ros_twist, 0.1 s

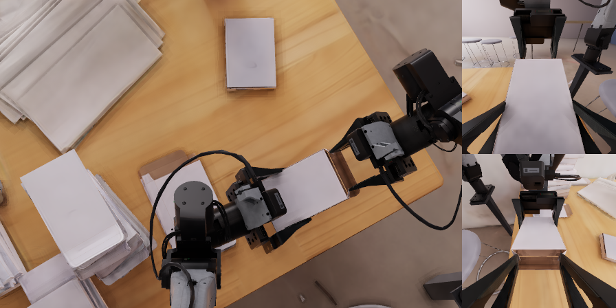R 296 -148 120, 9 85 -52, 99 -11 -1, 63. L 307 -53 80, -12 -97 -23, -99 12 2, 86. Camera 206 120 1264, 17 -11 -98, -52 -86 0

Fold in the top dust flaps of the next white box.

right_twist: {linear: {x: 0.003, y: 0.016, z: 0.001}, angular: {x: 0.00, y: 0.00, z: 0.00}}
right_gripper: {position: 0.062}
left_twist: {linear: {x: 0.000, y: 0.000, z: 0.000}, angular: {x: 0.00, y: 0.00, z: 0.00}}
left_gripper: {position: 0.083}
